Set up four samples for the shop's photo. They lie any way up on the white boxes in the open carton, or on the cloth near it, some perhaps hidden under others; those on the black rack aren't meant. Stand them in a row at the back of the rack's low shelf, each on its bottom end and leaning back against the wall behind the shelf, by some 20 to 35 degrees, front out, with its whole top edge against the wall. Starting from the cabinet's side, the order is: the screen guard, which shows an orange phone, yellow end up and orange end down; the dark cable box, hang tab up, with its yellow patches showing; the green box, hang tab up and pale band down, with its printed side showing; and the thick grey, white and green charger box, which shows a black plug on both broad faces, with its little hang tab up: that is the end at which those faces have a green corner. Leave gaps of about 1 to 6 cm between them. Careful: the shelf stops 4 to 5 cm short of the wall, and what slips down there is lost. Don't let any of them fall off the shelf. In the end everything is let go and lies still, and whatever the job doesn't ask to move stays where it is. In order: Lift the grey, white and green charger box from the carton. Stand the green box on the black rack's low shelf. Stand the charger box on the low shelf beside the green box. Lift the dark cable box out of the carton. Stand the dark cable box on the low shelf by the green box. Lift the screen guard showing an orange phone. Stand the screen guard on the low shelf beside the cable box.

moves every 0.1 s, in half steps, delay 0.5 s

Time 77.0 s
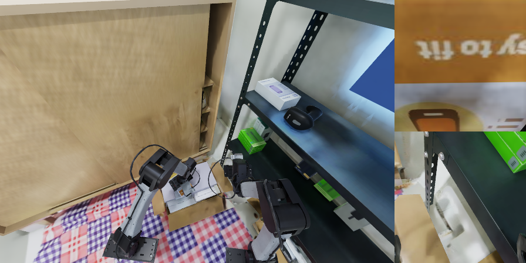C548 R563698366522560577596475493097 L479743358484597519423500437089

R498490504 L492496505
R498492504 L495490506
R498492504 L495490508
R498492502 L495490508
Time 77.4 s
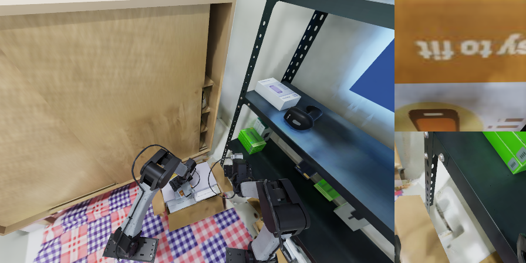C548 R563698366522560577597475492097 L479744357484597519422499437089

R498492502 L495490508
R498492502 L495490508
R498492502 L495490508
R498492502 L497490506
R498492502 L498490506
R498492502 L502490504
R498494502 L502490504
L502490504
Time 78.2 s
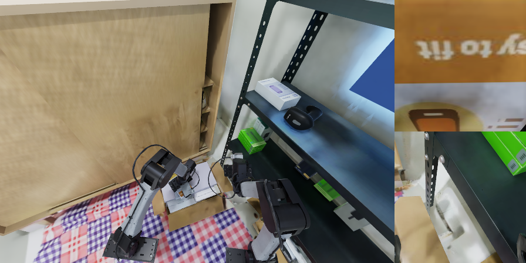C548 R563698367521560577597475492097 L478745357483597518423498437089

L502490504
L502490504
L502490504
L502490504
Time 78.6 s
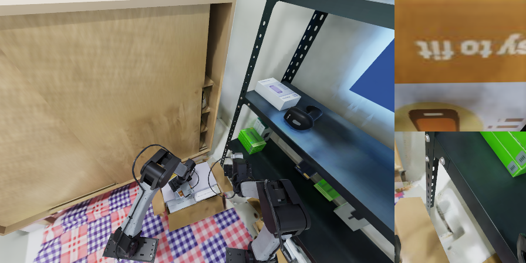C548 R563697367521559578597475493097 L478745357482597518423498436089

L502490504
L502492504
L502492504
L502492504502500500514
L502492504502500500510
L502492504502500498507
L504496500
L504500496
L504502496
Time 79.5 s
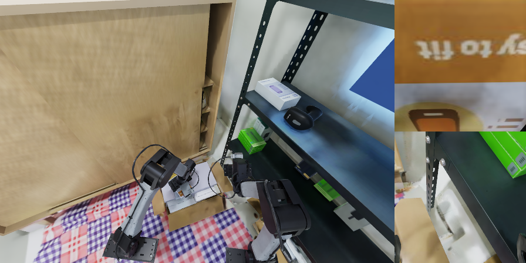C548 R563697367521559578597475493097 L478745357482597519423498436091

L495492492498500502500
R500500498 L487482491499500508500
L484462497505500510500
L484448505509500511500
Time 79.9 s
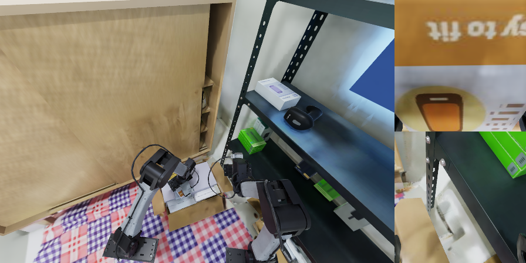C548 R563697367521559578597475493097 L478743358482596520423499436097

R448522496488488501500 L474422502511494507500
R395546495476474504500 L463402495510490501500
R357560494470464504500 L446388482509480491500
R351576490466464507500 L436384477511474483500
R352586482462464505500 L429388462508468477500
R352586480462466505500 L430392450506466469500
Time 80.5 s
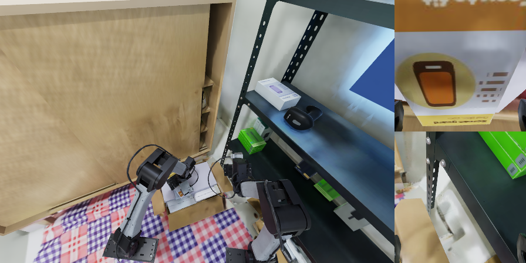C548 R561697367520559578597475494097 L475735359477594524423498436097

R352582480462466505500 L433398443505464465500
R352582478464466505500 L437400443507464461500
R354584476464466507500 L441404441507464459500
R353586472464464505500 L443404440509466459500
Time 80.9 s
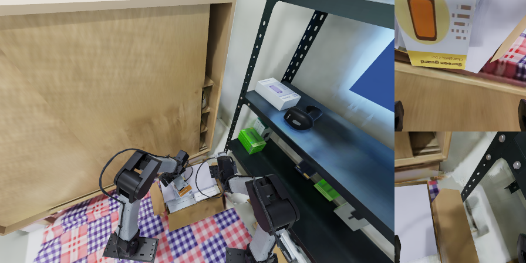C548 R535703367501571571595478520097 L463713357478593529432507427097

R367588467464468505500 L448396452515468459500
R377588464468470505500 L453386462519470458500
R405590466474476504500 L461400465517474460500
R429592466478482502500 L470404474519476462500
